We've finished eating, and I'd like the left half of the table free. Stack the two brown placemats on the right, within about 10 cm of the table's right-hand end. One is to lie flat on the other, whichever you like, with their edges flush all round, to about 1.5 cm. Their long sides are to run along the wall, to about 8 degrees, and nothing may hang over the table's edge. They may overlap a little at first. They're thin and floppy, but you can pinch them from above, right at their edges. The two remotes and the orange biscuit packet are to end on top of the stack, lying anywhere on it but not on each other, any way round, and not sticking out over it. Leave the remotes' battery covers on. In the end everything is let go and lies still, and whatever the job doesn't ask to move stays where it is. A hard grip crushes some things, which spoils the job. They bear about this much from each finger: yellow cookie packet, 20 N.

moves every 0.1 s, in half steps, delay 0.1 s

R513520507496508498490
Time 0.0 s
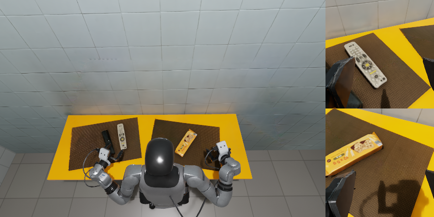C558 R567738335472557577593499535080e566734269 L428742337539527588592496460080e443750271

R527540516494516498490
R548568526488528495477
R563588533483536493482
R571604537479544494471
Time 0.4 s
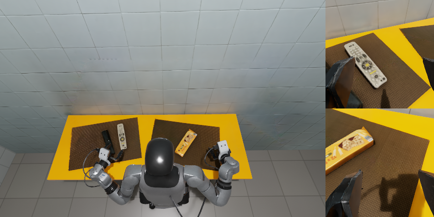C558 R572746338480561577597500525059e565736270 L428742337539527588592496460080e443750271

R575612537477546494479
R571606533479544494489
R566600527480540496500
R552576522484530495500
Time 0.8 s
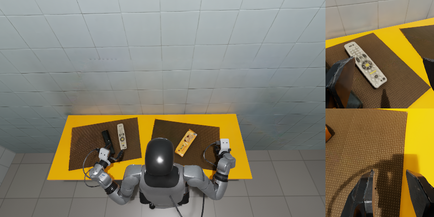C558 R584764345501570571600500498035e563741277 L428742337539527588592496460080e443750271

R539556515488522495500
R523528506494512496500
R510508505
R504496506
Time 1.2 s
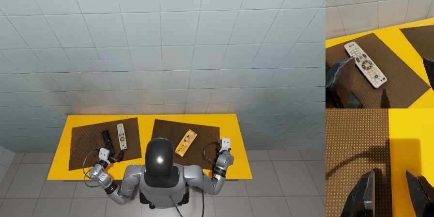C558 R590774347510575565599499485035e562744283 L428742337539527588592496460080e443750271

R502492506
R502492506
R502492506
R500492506
R500494504
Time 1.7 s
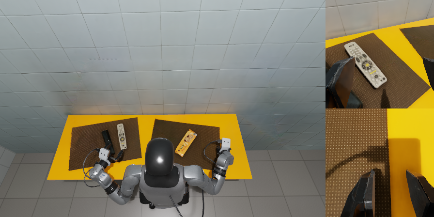C558 R590774347511575565599499485035e562744283 L428742337539527588592496460080e443750271

R500494502
hold
hold
hold
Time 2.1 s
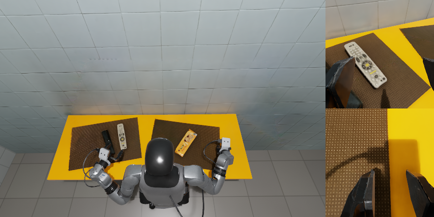C558 R590773348511575566599498486035e562744283 L428742337539527588592496460080e443750271

hold
R500518500 L525506508496504502500
R500536500 L549512516490506505500
R500542500 L588520527482512507500
R498538498 L611526534479516510500e488496503
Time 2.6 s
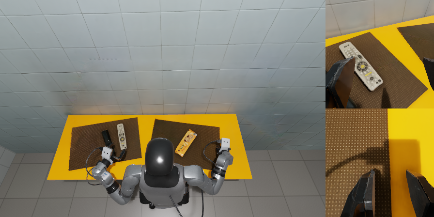C558 R590776348511574566599498485035e561745283 L434743339541530586591496458080e442749271

R500524498 L629530538475520510500e425426465
R498514496 L639532538475522508500
R497514492496500502465 L659532532474524498500
R497514492496500502465 L657524532479514494500e403432626
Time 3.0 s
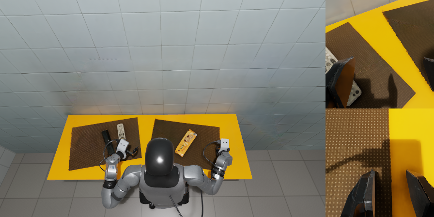C558 R590778349512573567599497486028e560745283 L453749346544549575586500449080e429738271

R497514492496502502479 L650528525478510498500e449480670
R499514490496502502492 L644536515476508502500
R499512490496502502492 L638556500466508505500
R499512492496502502492 L632568494463508511500
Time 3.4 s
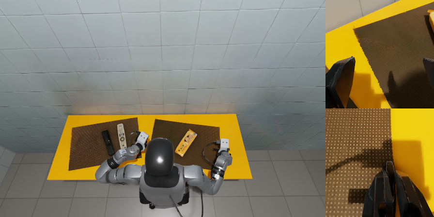C558 R590779349511573568599497487009e560745283 L480749355551551570582497443080e421733299

R499512492 L632570490467508516500
R499512492 L626566493476504522500
R499512492 L624556497485500519500
R499512490 L622548501491496519500
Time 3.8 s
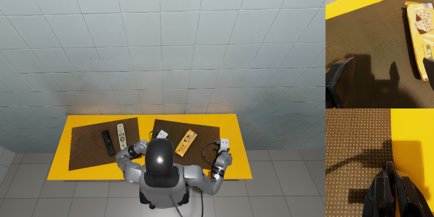C558 R590779349511573568599497487009e560745283 L506758354551564557579491439080e442743322

R499512490 L617538507499494516500
R499512492 L613530510501494514500
R499512492 L583524512503494510500
R499512490 L565514509504496506500
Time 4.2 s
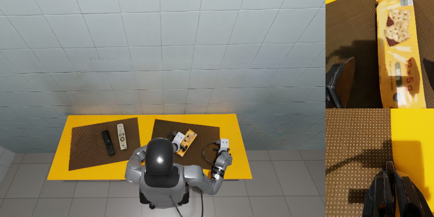C558 R590779349511573568599497487009e560745283 L528765352545571554580495440080e464746327

R499512490 L531504512506496504500
R499512492 L519492509
R499512492 L507486510
R499512490 L509484507
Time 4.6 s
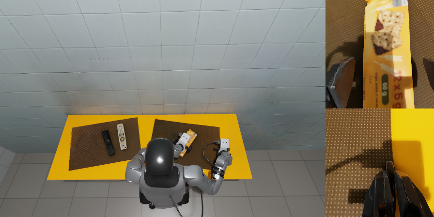C558 R590779349511573568599497487009e560745283 L532769353541572556582498442080e470745327

R499512492 L510482505
R499512492 L506488504
R499512490 L504492504
R499512492 L502494502
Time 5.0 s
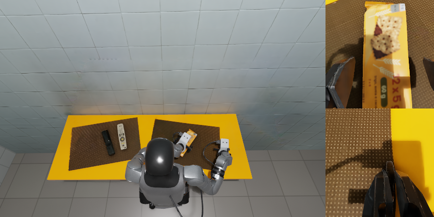C558 R590779349511573568599497487009e560745283 L533767354542571557581498442080e471744327

R499512492 L500496502
R499512490
R499512490
R499512492
R499512492
R499512490 L504522502500504500500
R499512492 L506544506500506500500
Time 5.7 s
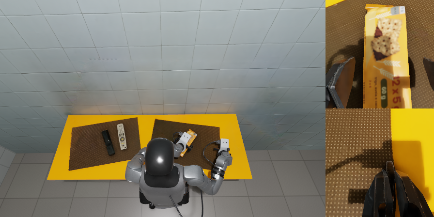C558 R590779349511573568599497487009e560745283 L534767354543570557581498441080e470744327

R499512490 L502558506
R499512490 L500558504
R499512492 L500536502502500502495
R499512492 L498520502502500502495
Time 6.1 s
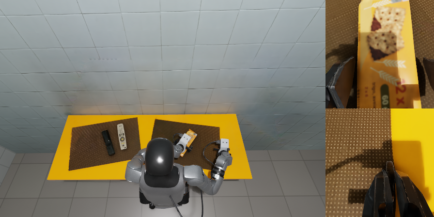C558 R590779349511573568599497487009e560745283 L535774355544570556580498440079e469746326

R499512490496504502492 L500508498500500502490
R499512492 L498506498498500502490
R499512492 L498506498498500502490
R499512490 L498506496498500502490
